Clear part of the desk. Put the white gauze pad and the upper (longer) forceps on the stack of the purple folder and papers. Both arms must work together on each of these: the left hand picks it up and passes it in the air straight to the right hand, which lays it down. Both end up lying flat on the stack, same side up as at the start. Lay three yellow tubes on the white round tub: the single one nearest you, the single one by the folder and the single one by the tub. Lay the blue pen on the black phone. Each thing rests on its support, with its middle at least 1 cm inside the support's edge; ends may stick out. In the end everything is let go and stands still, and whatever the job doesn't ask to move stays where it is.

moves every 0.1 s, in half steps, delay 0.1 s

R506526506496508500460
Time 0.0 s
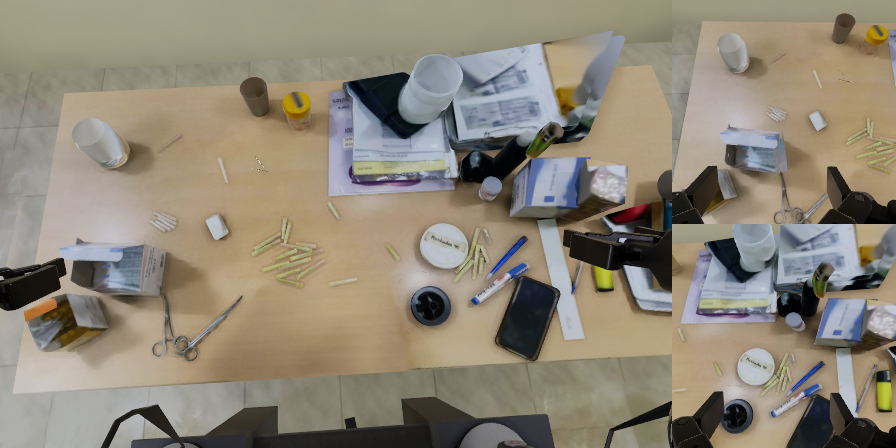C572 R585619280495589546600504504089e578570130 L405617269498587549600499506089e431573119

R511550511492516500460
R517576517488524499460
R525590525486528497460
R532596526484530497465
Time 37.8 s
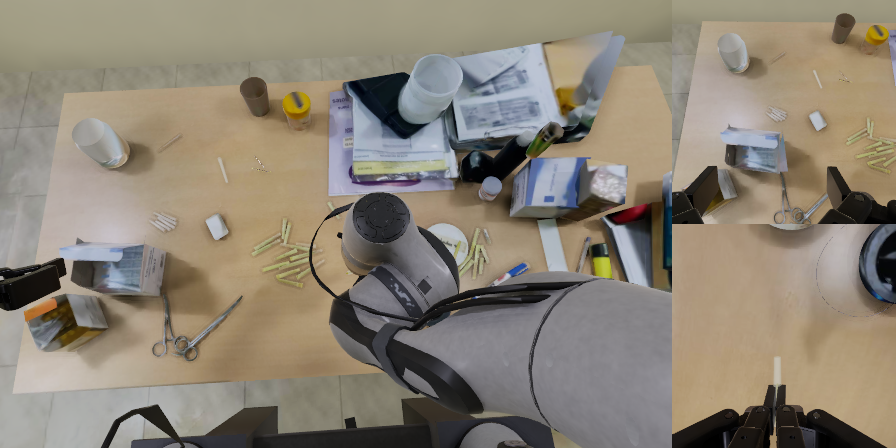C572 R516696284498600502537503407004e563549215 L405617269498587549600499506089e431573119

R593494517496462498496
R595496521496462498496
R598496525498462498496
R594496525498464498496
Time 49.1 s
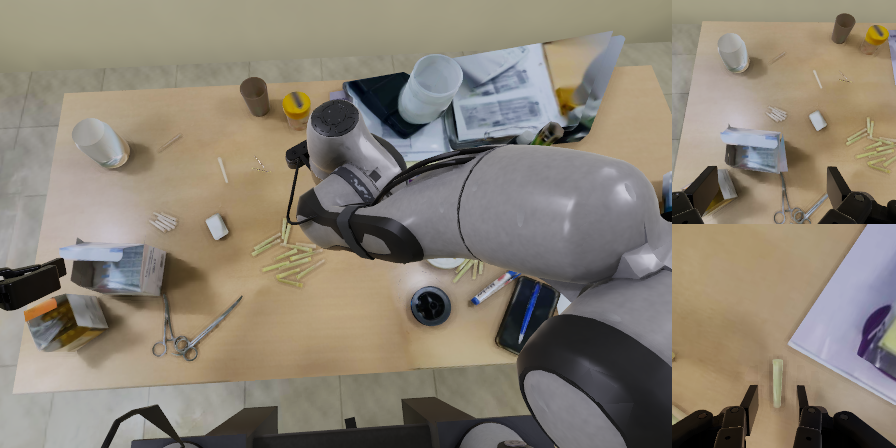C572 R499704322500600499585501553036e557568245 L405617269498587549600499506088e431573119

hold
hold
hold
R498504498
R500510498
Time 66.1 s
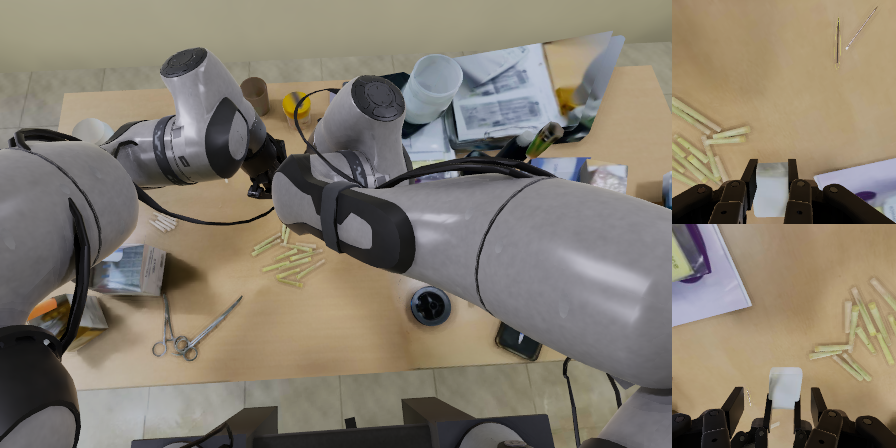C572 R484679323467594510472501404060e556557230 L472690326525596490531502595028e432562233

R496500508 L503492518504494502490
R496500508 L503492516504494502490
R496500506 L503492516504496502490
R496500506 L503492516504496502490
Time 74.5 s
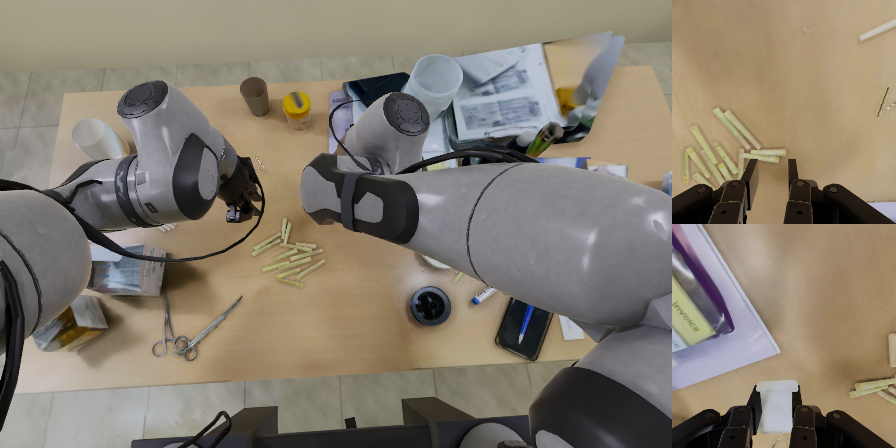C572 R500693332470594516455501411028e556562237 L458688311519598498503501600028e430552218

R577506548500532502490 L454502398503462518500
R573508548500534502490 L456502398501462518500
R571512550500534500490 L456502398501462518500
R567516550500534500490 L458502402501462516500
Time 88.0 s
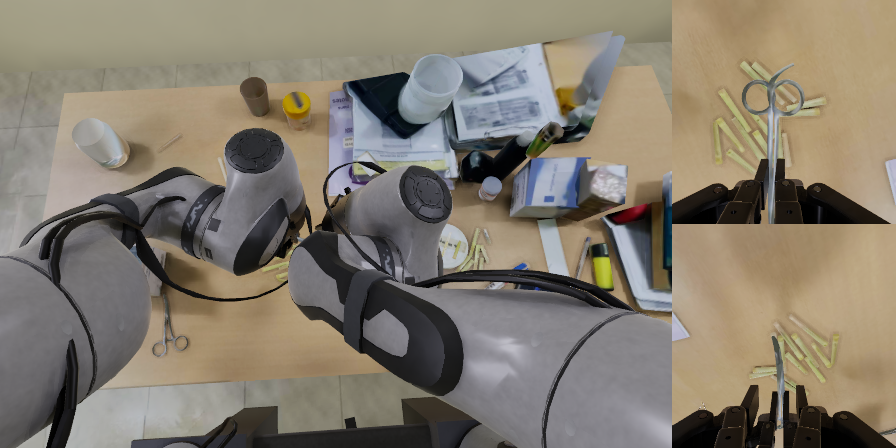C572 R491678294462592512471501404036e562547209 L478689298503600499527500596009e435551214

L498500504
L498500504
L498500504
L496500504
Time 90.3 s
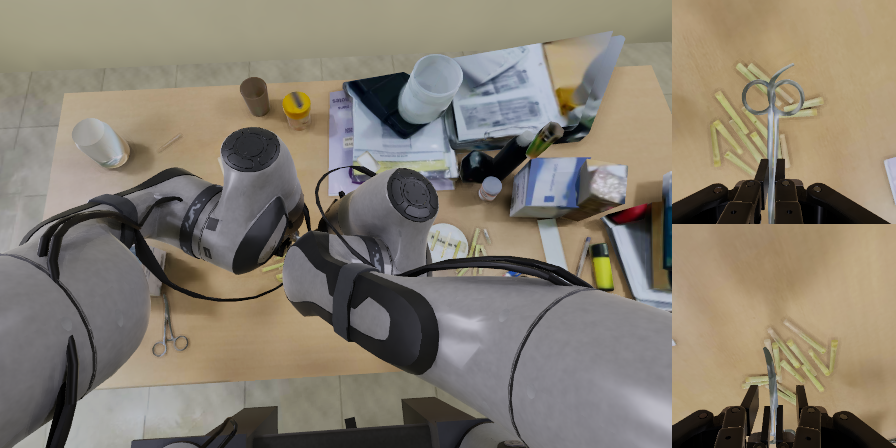C572 R490685294463592510471498404036e559549214 L478690299503600499529500596009e435551214

R489518511
R489516511
R491512511
R491508511
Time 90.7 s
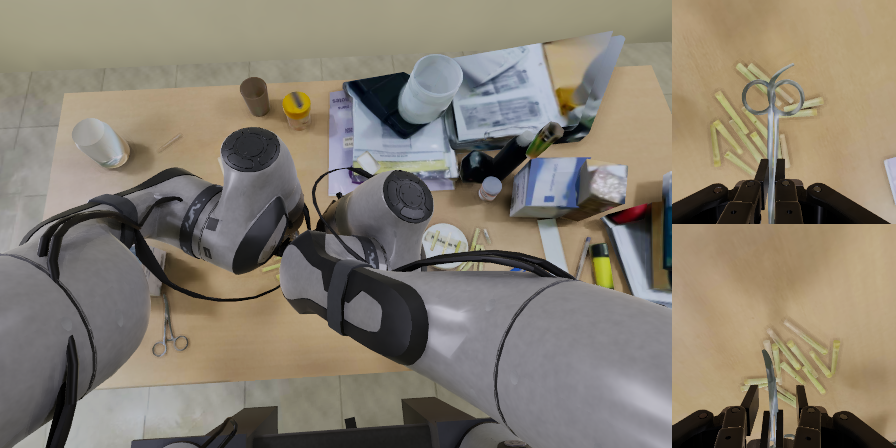C572 R489686294463592510471498404036e558550216 L478690299503600499529500596009e435551214

R492506508
R494504508506500502500
R494504506506500502500
R494504508506500502500
R494504508506500502500
R494504508506500502500
R496504508506500502500
R496504506506500502500
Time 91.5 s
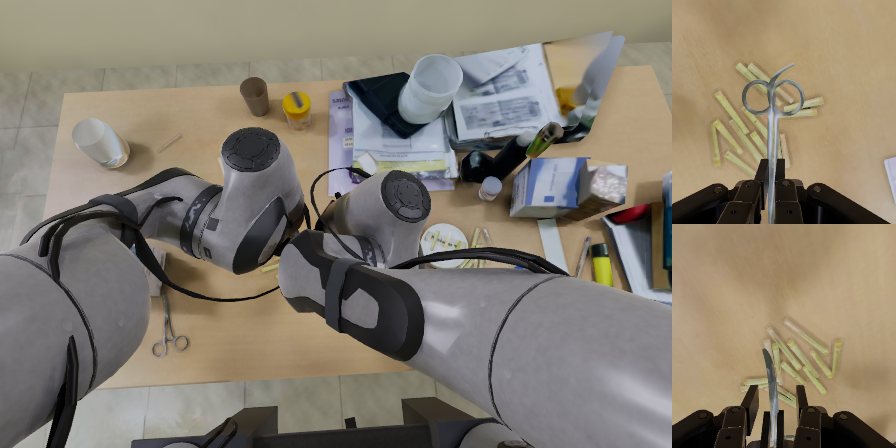C572 R488687295463592510471499404036e558550217 L478690299503600499529500596009e435551214

R496504504
R496502504
R498502504
R498500504
R498502504
R498502504
R498502504
R498502504
R498502504
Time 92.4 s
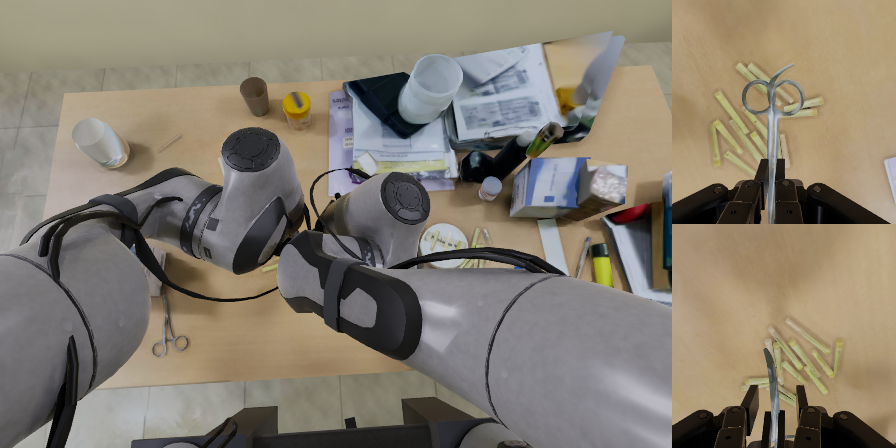C572 R488687295462592511471499404036e558550217 L478690299503600499529500596009e435551214

hold
hold
hold
hold
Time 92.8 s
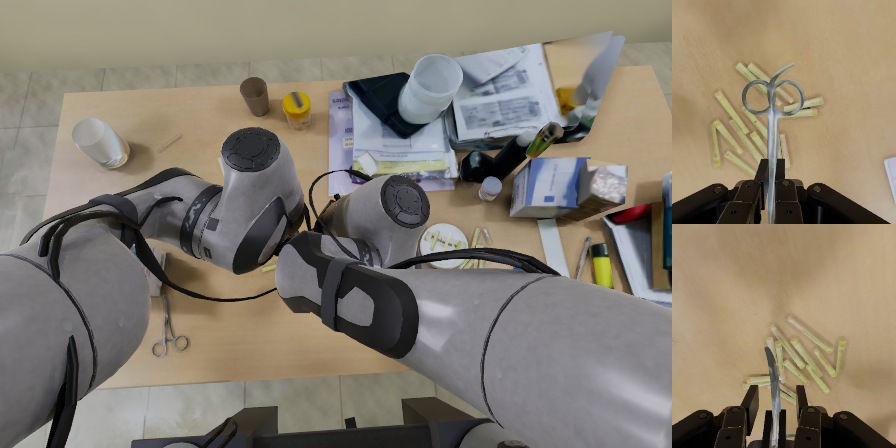C572 R488687295462592512471500404036e557551218 L478690299503600499529500596009e435551214

hold
R502498500500500500464
R502498500500500500464
R502498500500500500467
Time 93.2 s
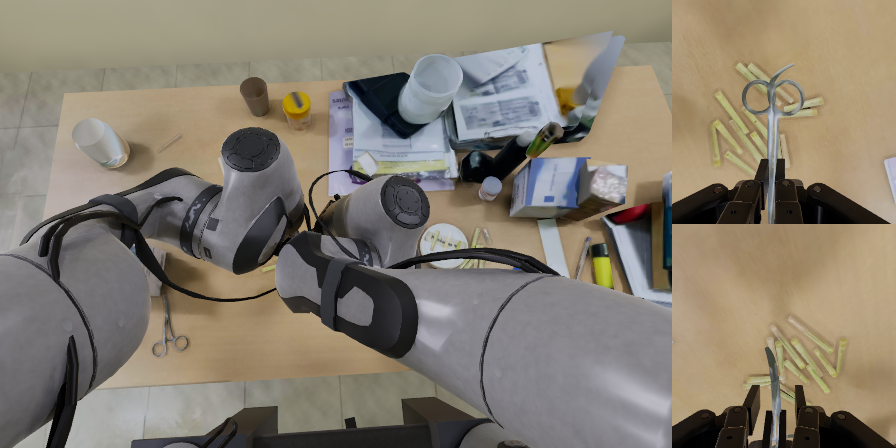C572 R488687295462592512471501404023e557551218 L478690299503600499529500596009e435551214

R502498500500500500477
R502498500500500500486
R500498496498500500491
R500498496498500500491
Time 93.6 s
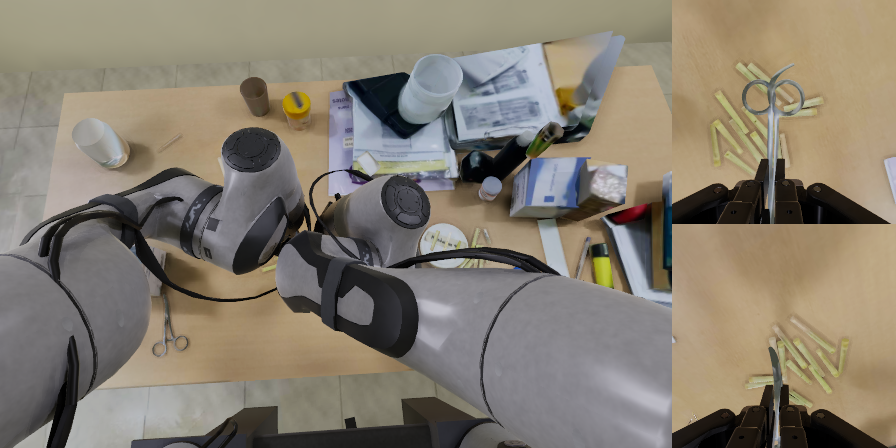C572 R488687296462592512471501404009e557551218 L478690299503600499529500596009e435551214

R500498496498500500491
R500498496
R500498496
R500498496
R500498496
R500498496
R500498496
R500498496
R500498496
R500498496
R500498496
R500498496
R500498496
R500500496
hold
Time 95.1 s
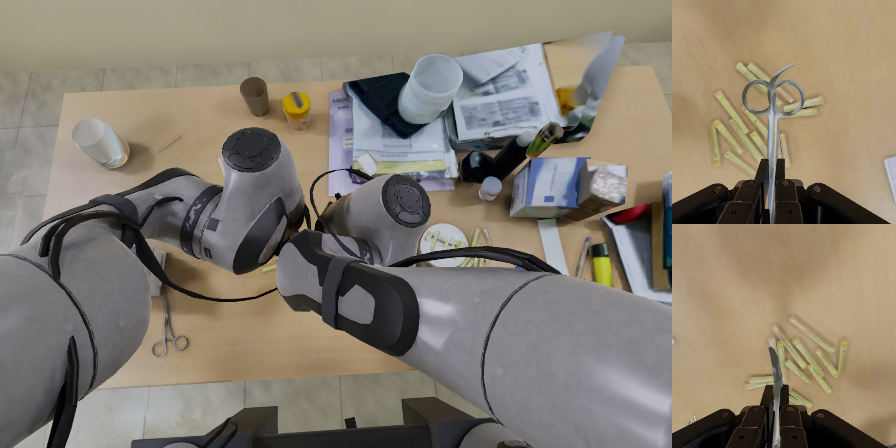C572 R488687296462592512470500404009e557551218 L478690299503600499529500596009e435551214

hold
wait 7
L500498500500500500521
L500498500500500500521
L500498500500500500520
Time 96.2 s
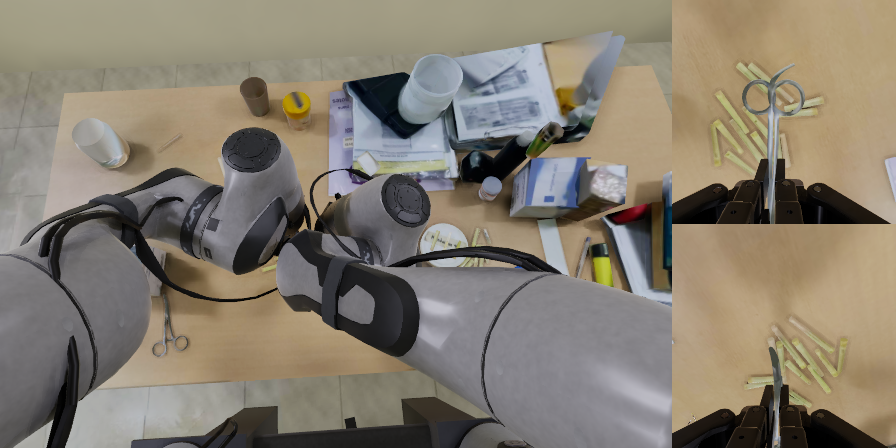C572 R487687295462592511471499404009e557551218 L478690299503600499529500596019e435551214

R504498504 L500498500500500500511
R507498510
R507500510 L502500498
R507500510 L502500496
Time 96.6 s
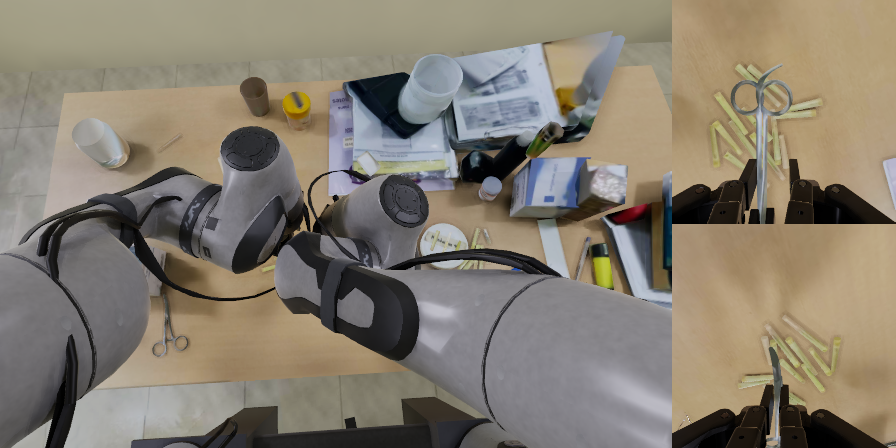C572 R487687294462592510471499404009e558550217 L478689299503600499529500596030e435551214

R507500510 L502500496
R507500510 L502500496
R507500510 L502500496
R507500510 L502500496
R507500510 L502500496
R507502510 L498490498
R504502508 L496478498
R502502506 L478462499
R500502504 L462448498
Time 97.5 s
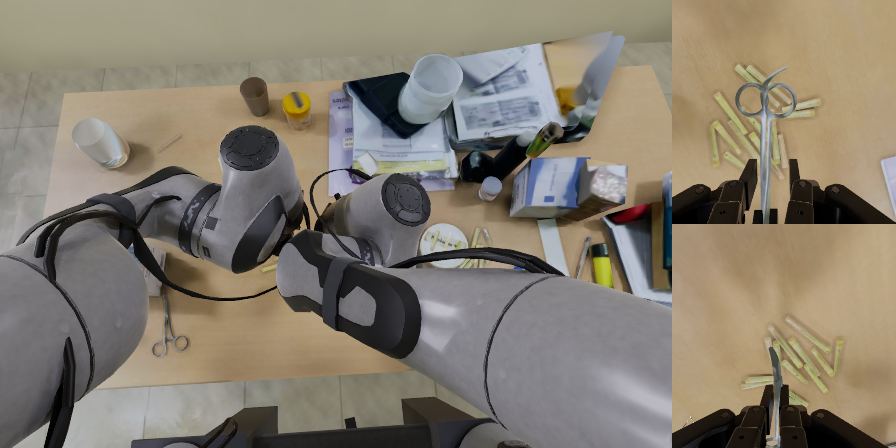C572 R488687295462592511471499404009e558550217 L477688300503600500529499596030e434550213

R516504501 L439442489
R530506498 L423440480
R530506496 L435456476
R545506510502502502491 L432460464
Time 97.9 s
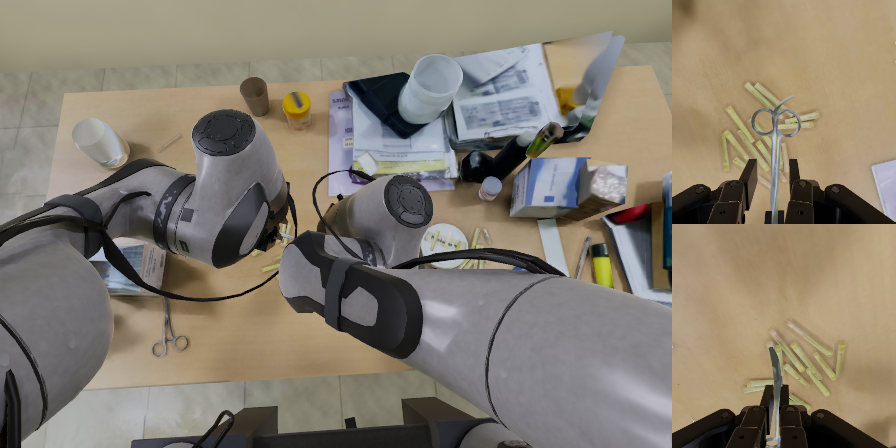C572 R491688295463592511470500405009e558550217 L469680300503600500528499596030e432548206

R555506523502506504491 L431460454
R547504523502506504491 L444468459
R550506541502510504491 L450472463
R547506555502514504491 L456476466
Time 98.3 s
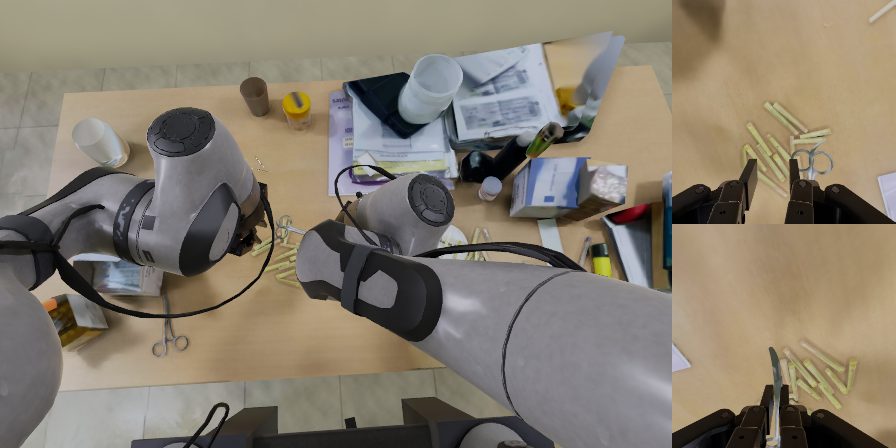C572 R498689298463592513466500406009e560550218 L461674296503600500528499596030e430546199

R546506564502516506491 L462480468
R544508576504518506491 L473486475
R543512586504518508491 L481492481
R537516590502518508491 L489496487
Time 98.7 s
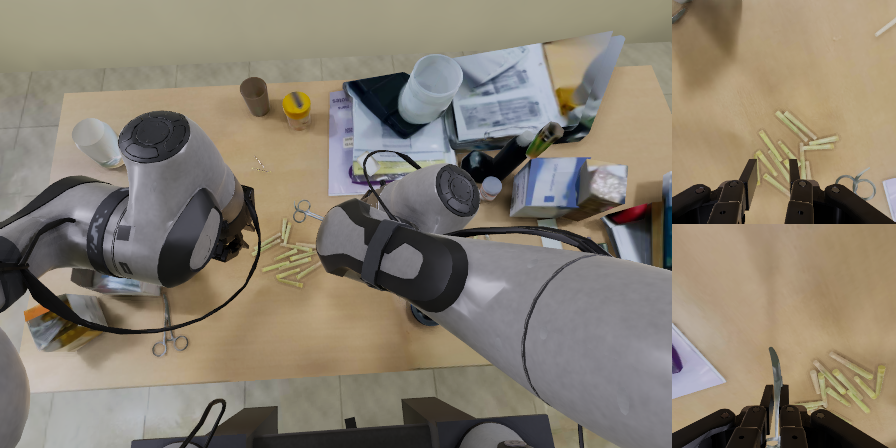C572 R507688306463591518457501410009e562551220 L457672293503600500528499596030e429545194

R537520594502518508491 L493500490
R540522598502518508491 L494502492
R537524596502518508491 L494502492
R538524598504518506491 L494502492
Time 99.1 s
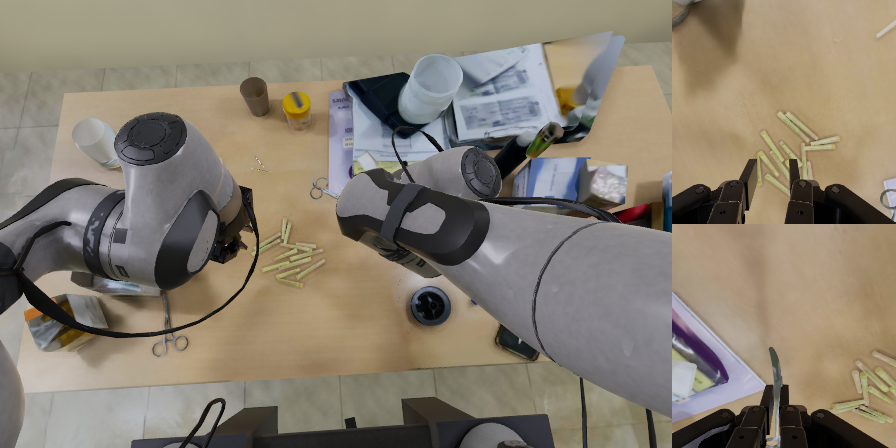C572 R516689317463590523448501415009e563552225 L457672293503600500528499596030e429544193

R540524598504518506491 L494500492
R537524596504518506491 L494500494
R540524598504518506491 L496498496
R542524600504520508491 L498498496
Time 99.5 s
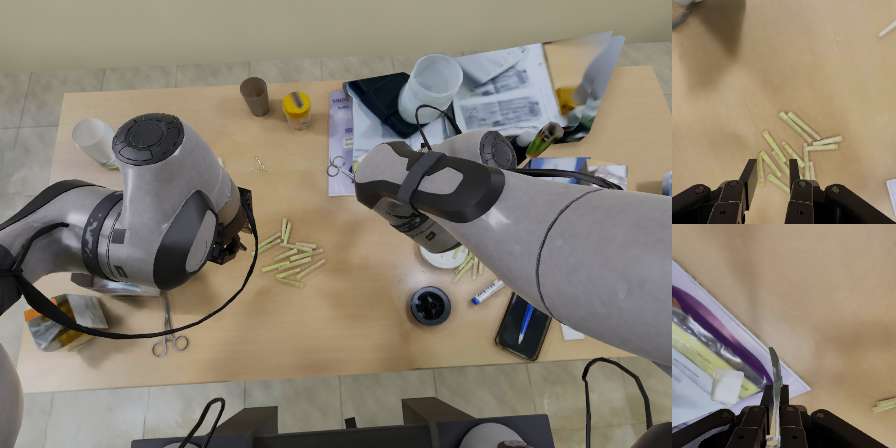C572 R523690329464589528440501420009e564555230 L457672292503600499529500596030e429544193

R540524600504520506491 L498498496
R542526600504520506491
R540528598504520506491
R535530592504520506491
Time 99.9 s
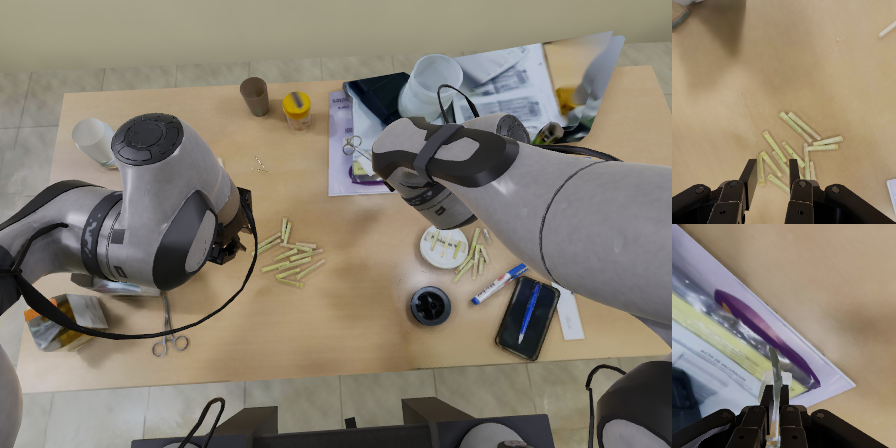C572 R531691340466588533432501426009e565559236 L457672292503600499529500596030e429544193

R522528571502516506491
R513534561502518506491
R509538552502518506491
R507540548504518506491
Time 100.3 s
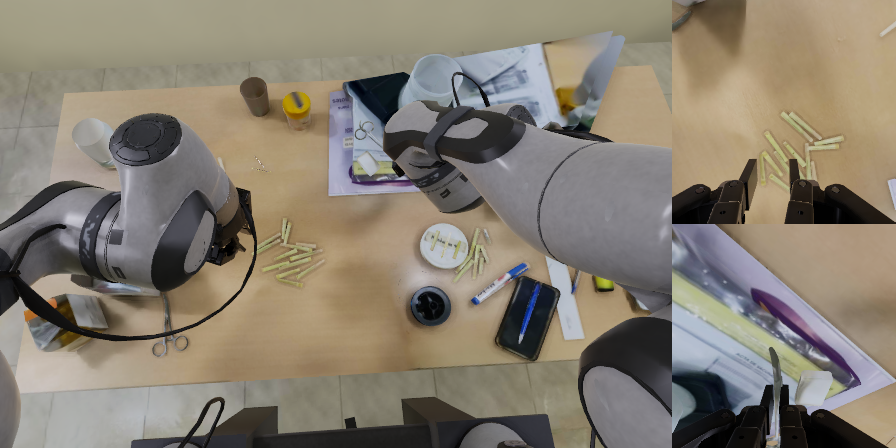C572 R536693348467587537427501432009e566562241 L456672292503600499529500596030e429544192

R504536542504516506491
R500538534504512504491
R496536528504508504491
R493536522502506504491
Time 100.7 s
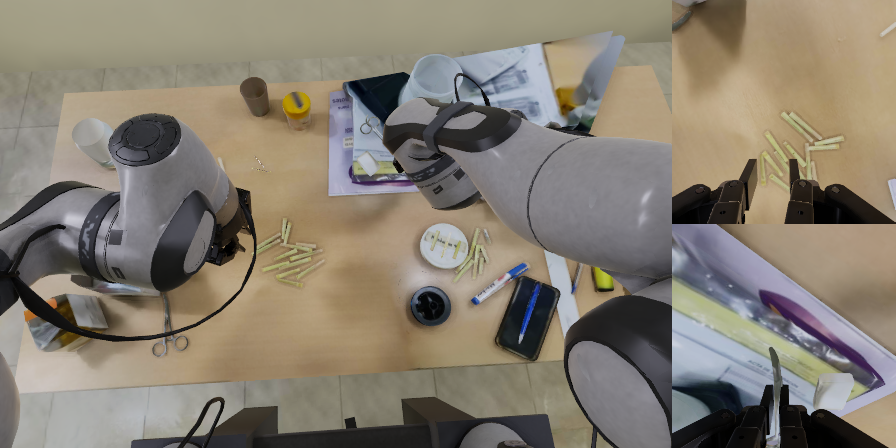C572 R537697350469586540422501438009e565565244 L456672292503600499529500596030e429544192

R493536520502506504491
R493532520
R493532518
R493532518
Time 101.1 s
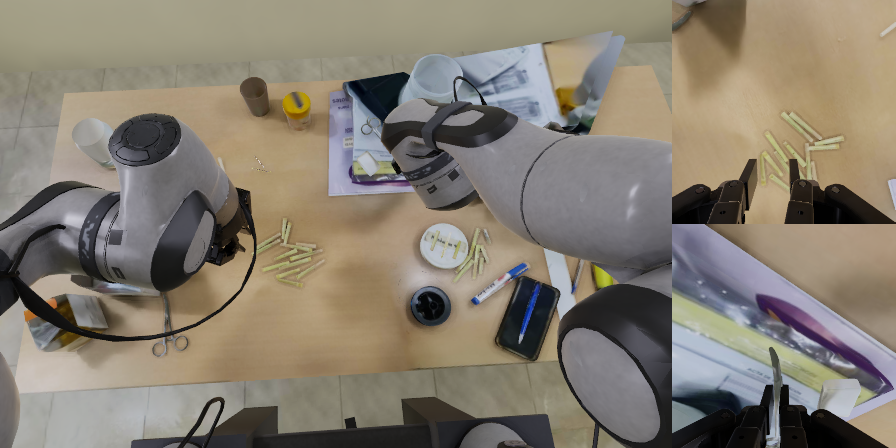C572 R537699351469586540420500440009e566566246 L456672292503600499529500596030e429544192

R493528516
R495524516
R495520516
R493516516
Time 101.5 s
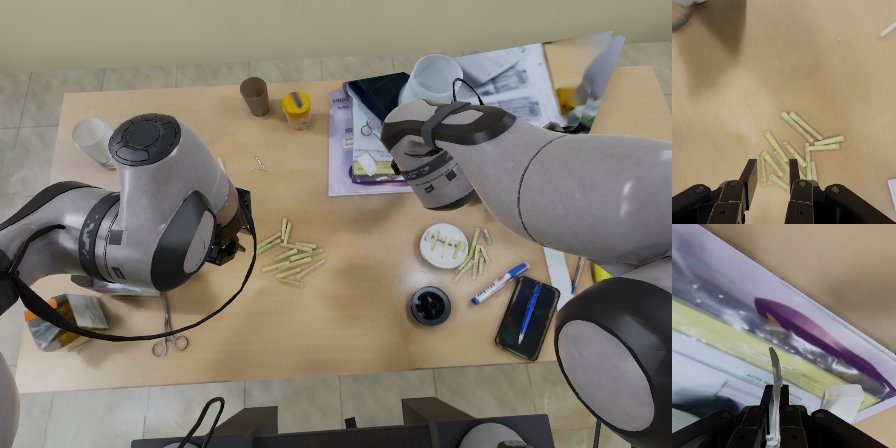C572 R537701351469586540420500440009e566567247 L456672292503600499529500596030e429544192

R493516516
R493516514
R493518514
R493518514
R493518514
R493518514
R493518514
R493516514
R495516512
R499512510
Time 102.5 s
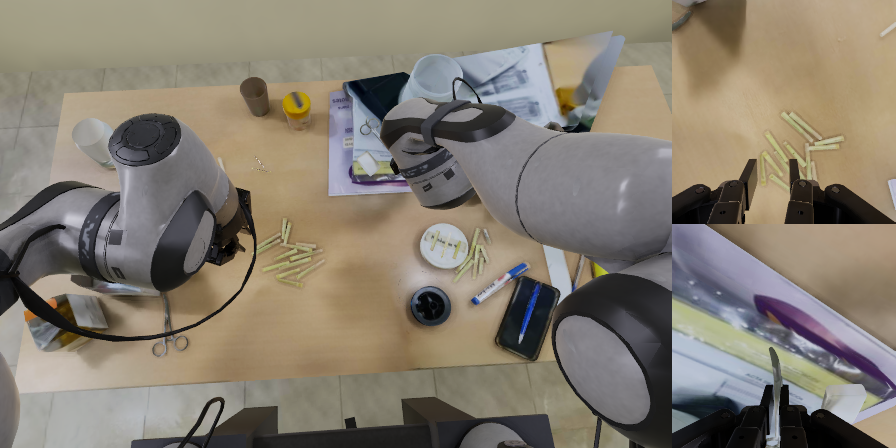C572 R537702352469586541420500440009e566568248 L456672292503600499529500596030e429544192

R498508508
R498504506
R498502504
R498502504
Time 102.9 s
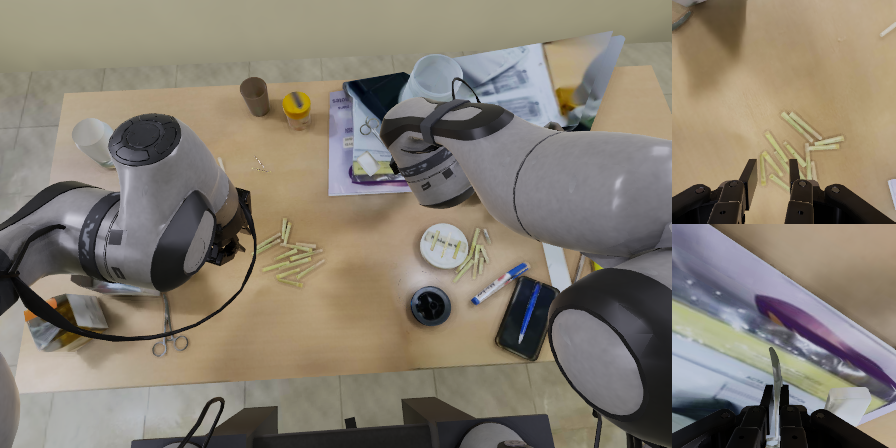C572 R537702353469586541420500440009e566569248 L456672292503600499529500596030e429544192

R498502504
R498502504
R498504502
R498504502
R498504502
R498504502
R500504502
R500504502502500500517
R500502504502500500517
R498502504500500500517
R498502504500500500508
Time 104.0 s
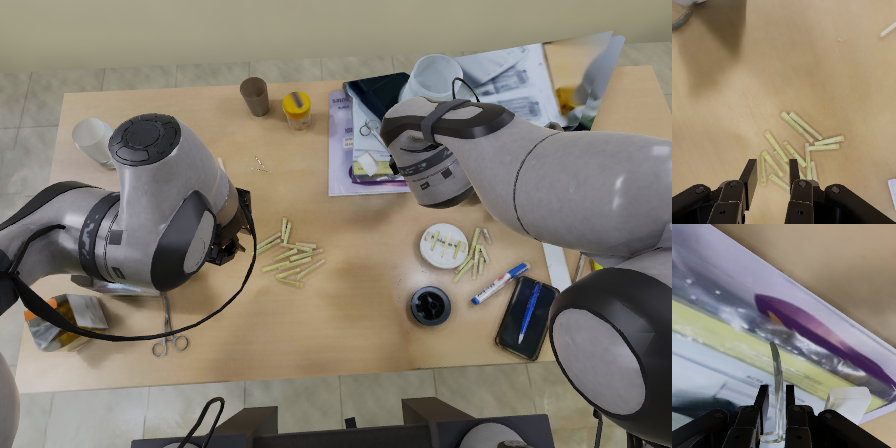C572 R537702353469585542420500440026e566569249 L456672292503600499529500596030e429544192

R498504502
R498504500
R500504500
R498504500
R498504500
R498504500
R498504500
R500488500
R500472500
R504438492
R509408481
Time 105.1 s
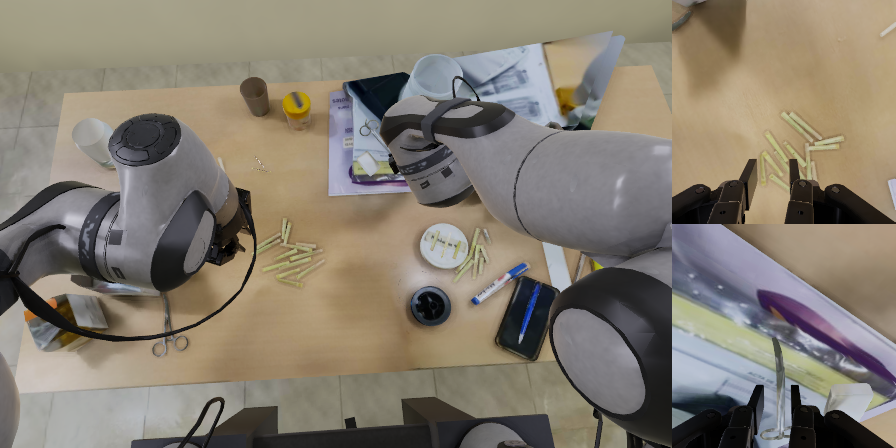C572 R537701354469585543420501440026e566568247 L456672292503600499529500596030e429544192

R512380463
R515364441
R516374429494498502500
R518390423492500502500
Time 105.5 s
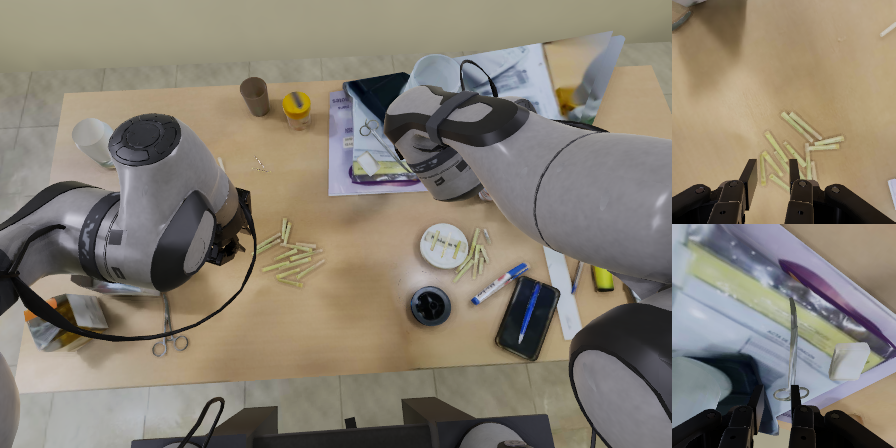C572 R539684355470584545420503440026e566561239 L456672292503600499529500596030e429544192

R512430431492500502500
R509466441490500503500
R503490452490498501500
R502502460490498501500
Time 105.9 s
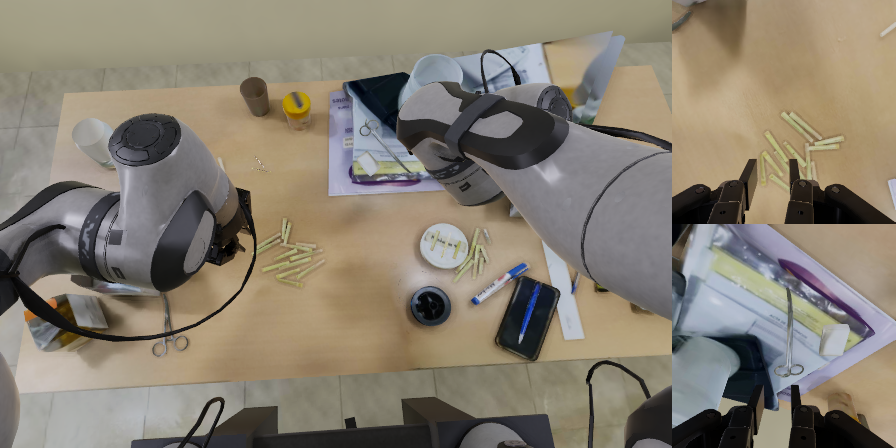C572 R540675350469584545420503440026e567555231 L456672292503600499529500596030e429544192

R500502466492500500500
R500498470492500502500
R500496472494500502500
R501494474494500502500
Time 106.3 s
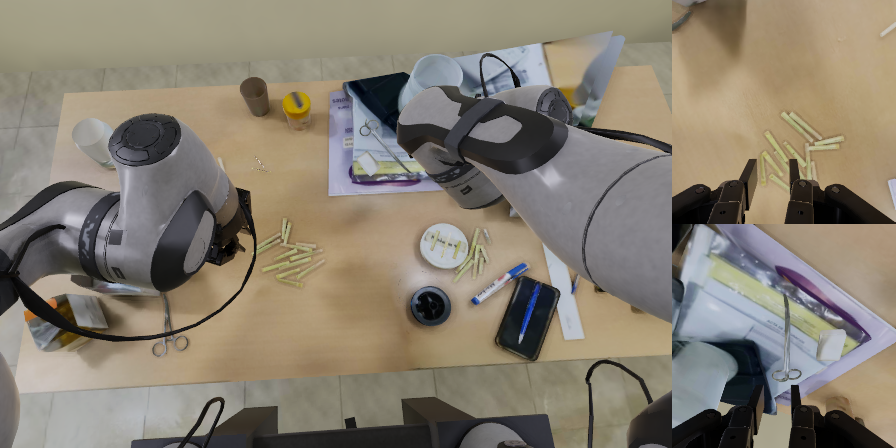C572 R541676349470585544420502440026e567554230 L456672292503600499529500596030e429544192

R501494474494500502500
R501494474494500502500
R501494474494500502500
R501494474494500502500
R499494476494498502500
R499494480
R499496488
R500498492
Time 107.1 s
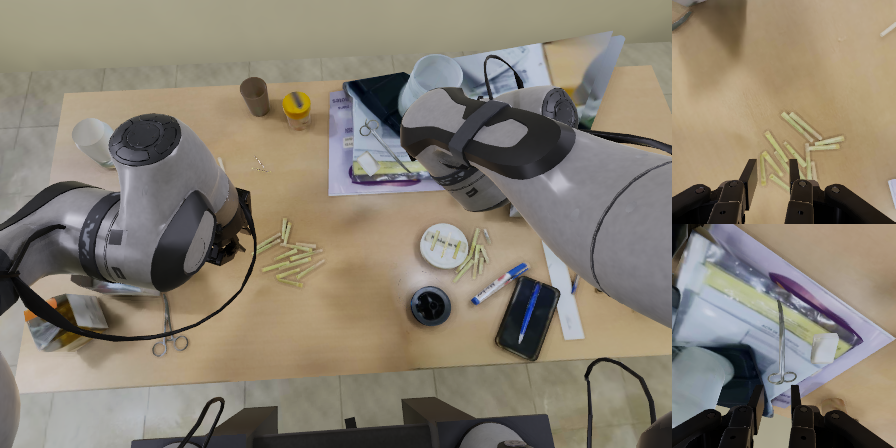C572 R541675347469585542420500440026e567554229 L456672292503600499529500596030e429544192

R500500496
hold
hold
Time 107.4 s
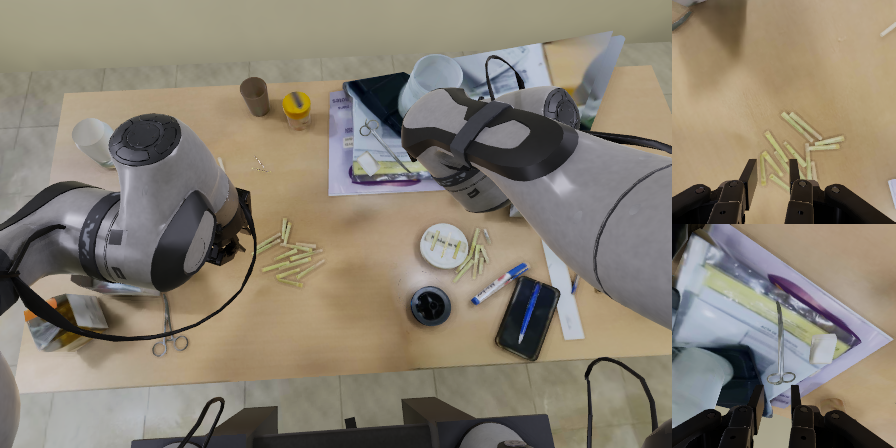C572 R541675347469585542420500440026e567553228 L456672292503600499529500596030e429544192

done
